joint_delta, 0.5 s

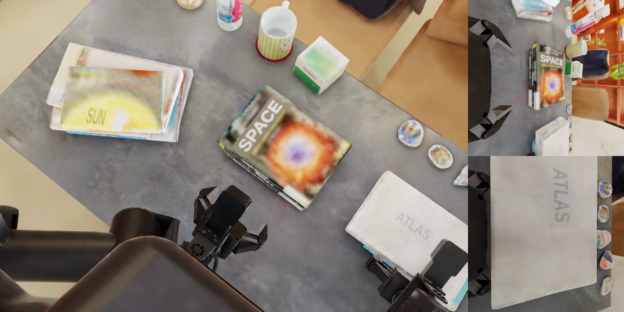R joints 5 -31 15 -103 -65 59 -40, 355 -255 -1, 36 -1 -93, 0 -100 1, 107. L joints 19 30 -47 -122 40 22 61, 266 81 71, 71 2 -70, 2 -100 0, 107. Camera 161 18 907, 20 16 -97, 62 -79 0

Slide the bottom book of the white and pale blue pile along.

R481514506514501504495500
